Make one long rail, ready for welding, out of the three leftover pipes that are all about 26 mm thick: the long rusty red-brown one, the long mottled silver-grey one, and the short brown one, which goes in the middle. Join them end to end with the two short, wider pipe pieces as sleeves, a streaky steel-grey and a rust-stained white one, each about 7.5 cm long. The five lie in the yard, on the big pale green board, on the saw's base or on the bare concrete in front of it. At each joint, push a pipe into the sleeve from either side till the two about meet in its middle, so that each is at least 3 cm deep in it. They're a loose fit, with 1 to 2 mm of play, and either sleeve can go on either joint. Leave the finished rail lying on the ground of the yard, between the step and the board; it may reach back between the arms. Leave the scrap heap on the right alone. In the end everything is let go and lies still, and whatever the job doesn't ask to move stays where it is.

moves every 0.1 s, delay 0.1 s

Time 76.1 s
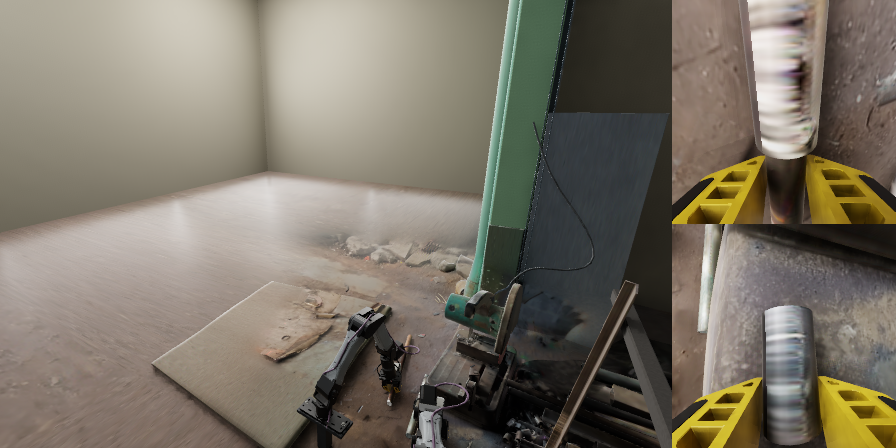C518 R595772499537579549590484459035 L572806582521598501592480466025

hold
hold
hold
R494486506500500502490
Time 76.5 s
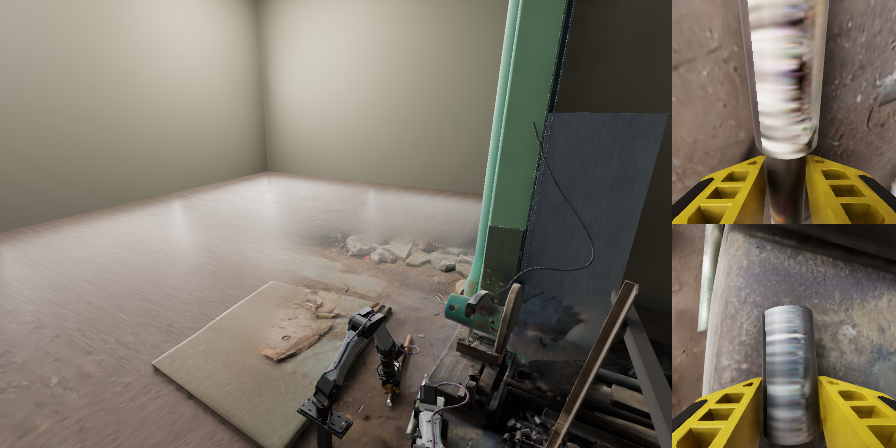C518 R595772499537579549590483459035 L572806582521598501592480466025

R488474511500500504490
R487469512501501504490
R482479517502504506490 L501499500498500498490
R478493518500507508490 L501498500497500497490
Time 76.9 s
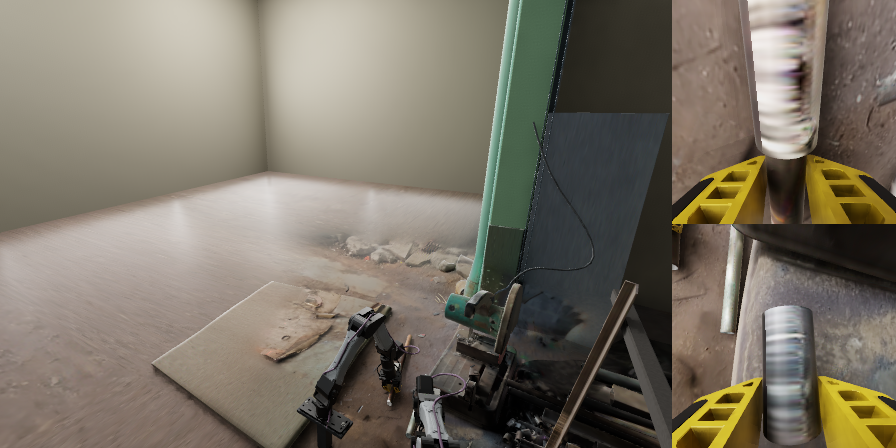C518 R588763504529581550593489465035 L572806582521598501592480466025

R472501522498507511490 L501497500496500495490
R481499520501509508490 L501497500496500495490
R481494526505510509490 L502496498494501493490
R477494531506509510490 L502496499494501493490
